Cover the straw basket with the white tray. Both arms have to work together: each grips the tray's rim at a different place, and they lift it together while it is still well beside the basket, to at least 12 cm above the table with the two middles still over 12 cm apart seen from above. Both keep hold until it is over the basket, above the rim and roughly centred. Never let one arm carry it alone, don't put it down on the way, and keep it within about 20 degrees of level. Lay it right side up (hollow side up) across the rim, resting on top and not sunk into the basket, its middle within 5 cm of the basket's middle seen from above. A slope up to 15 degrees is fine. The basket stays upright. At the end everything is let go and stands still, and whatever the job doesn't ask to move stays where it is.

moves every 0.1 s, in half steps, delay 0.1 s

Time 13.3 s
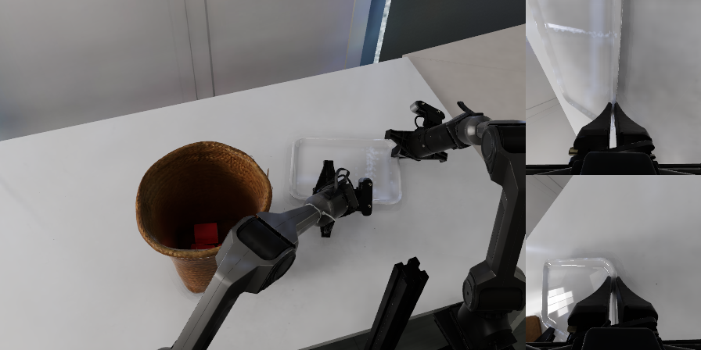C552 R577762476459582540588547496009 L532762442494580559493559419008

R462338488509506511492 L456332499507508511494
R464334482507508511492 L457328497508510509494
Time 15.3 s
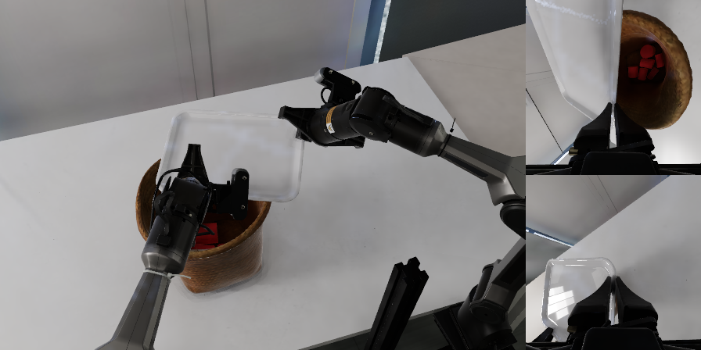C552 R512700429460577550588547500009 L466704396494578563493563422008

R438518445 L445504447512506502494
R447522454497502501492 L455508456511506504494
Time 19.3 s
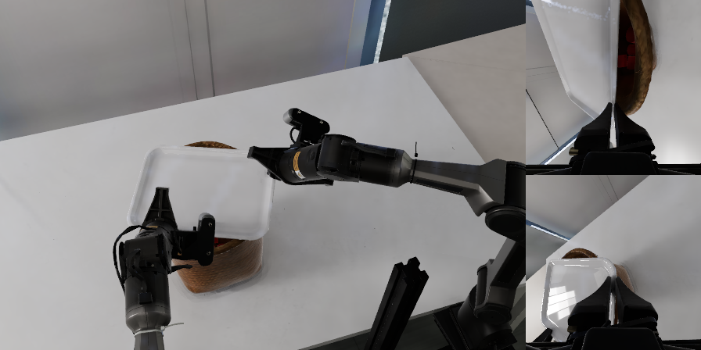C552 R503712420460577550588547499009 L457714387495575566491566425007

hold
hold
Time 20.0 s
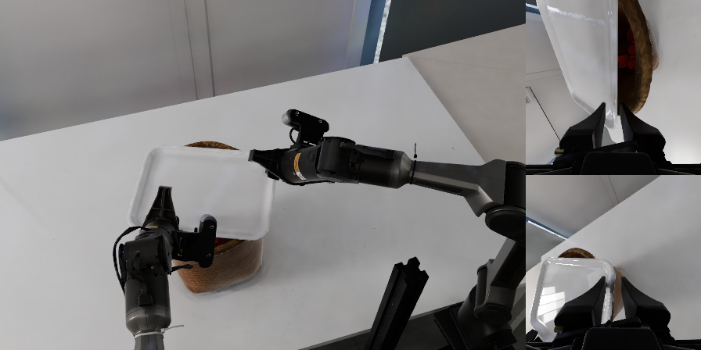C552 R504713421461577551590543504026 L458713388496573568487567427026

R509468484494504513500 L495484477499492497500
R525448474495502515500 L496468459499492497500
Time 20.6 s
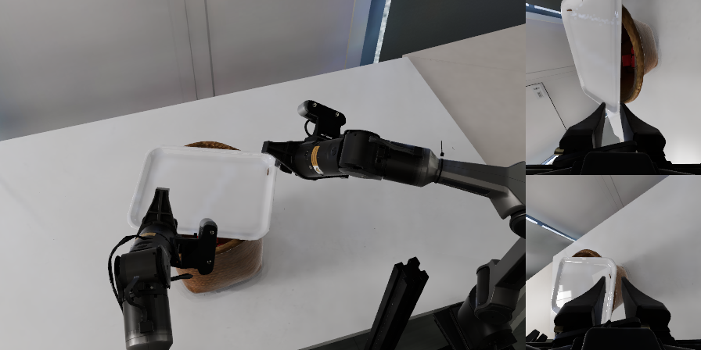C552 R510701416455573551587550506026 L458701378493568573487572432026

R518480483494502506500 L495498475492492498500
R506494489494504505500 L497512489491494495500
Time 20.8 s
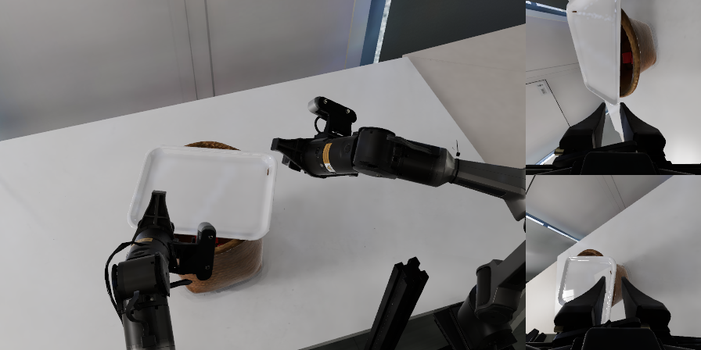C552 R511698415454572551586550507026 L458699376492568573487572432026

R503498490494504505500 L496514492493494496500
R502498492494504505500 L494512494493492496500
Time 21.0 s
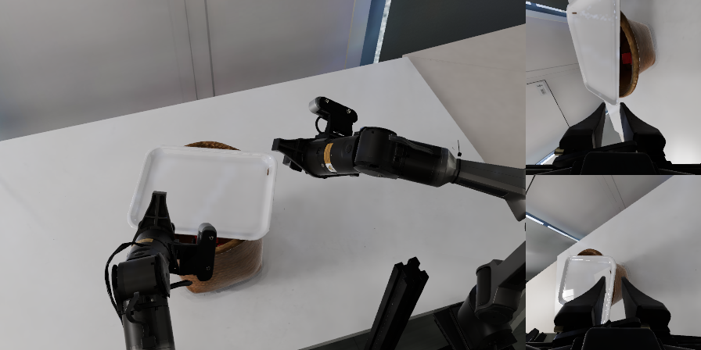C552 R511698414454572551586550507026 L458699376492568573487572431026

R504496495494504506500 L494512494493492496500
R503496497494504505500 L494510494493494496500
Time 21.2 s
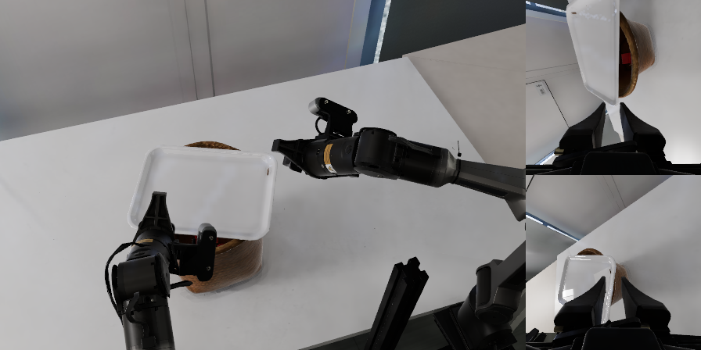C552 R512698414454572551586551506026 L458699375492569572489571431026

R501496496494502505500 L495508496494496498500
L496506499
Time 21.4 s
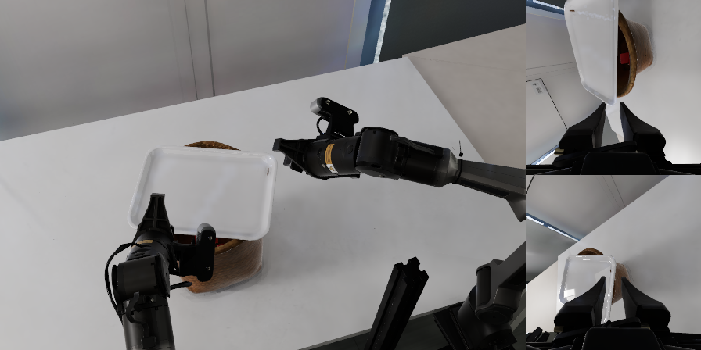C552 R512698414453573550586552505026 L457700375491570571490570429026

hold
hold
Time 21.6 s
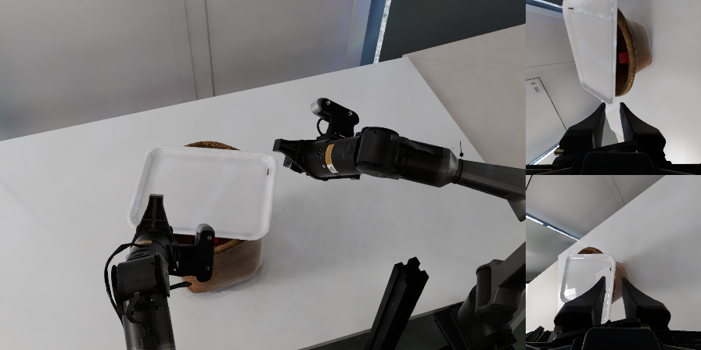C552 R512698413453573549585552505026 L457700375491570571490570429026

hold
hold
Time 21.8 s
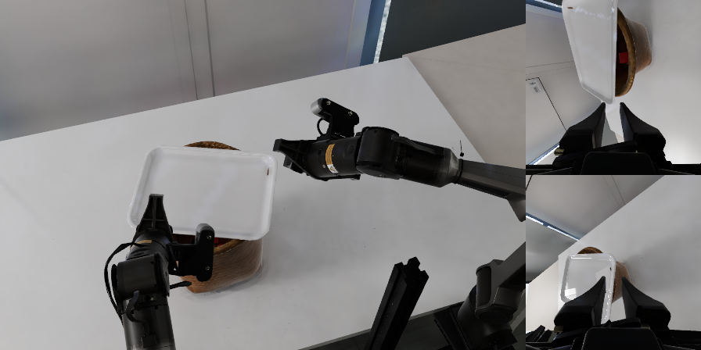C552 R512698413453573549585552504026 L457700375491571570490570429026

hold
hold
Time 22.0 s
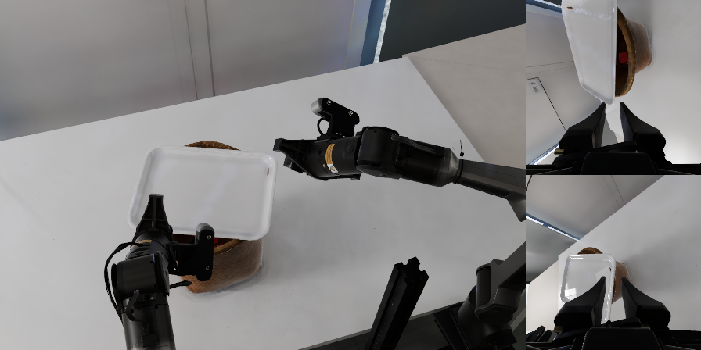C552 R512698413453573549585552504026 L457700375491571570490569429026

hold
hold
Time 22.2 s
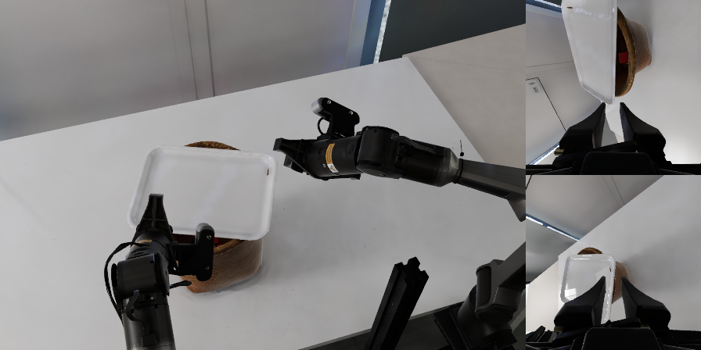C552 R512698414453573549585552504026 L457700375491571570490569429026

hold
hold
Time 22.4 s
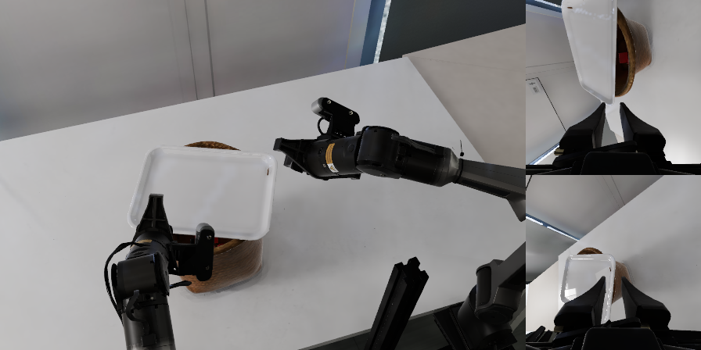C552 R512698414453573549585552504026 L457700375491571570490569429026

hold
hold
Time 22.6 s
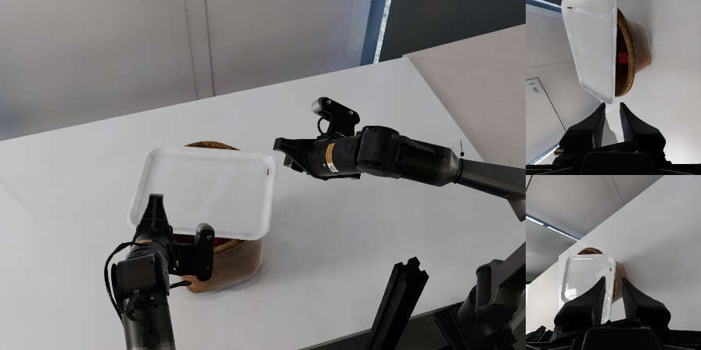C552 R512698414453573549585552504026 L457700375491571570490569429026

hold
hold
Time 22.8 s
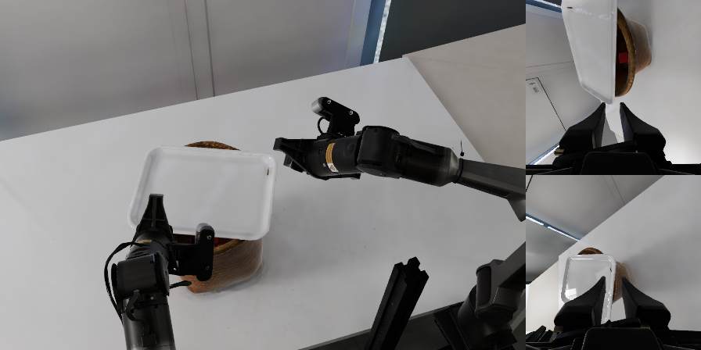C552 R512698414453573549585552504026 L457700375491571570490569429026

hold
hold
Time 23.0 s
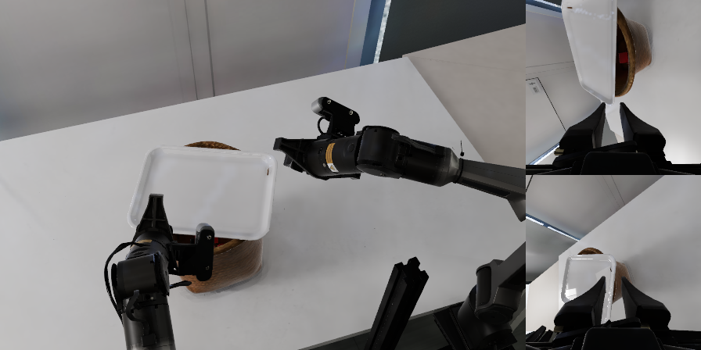C552 R512698414453573549585552504026 L457700375491571570490569429026

done
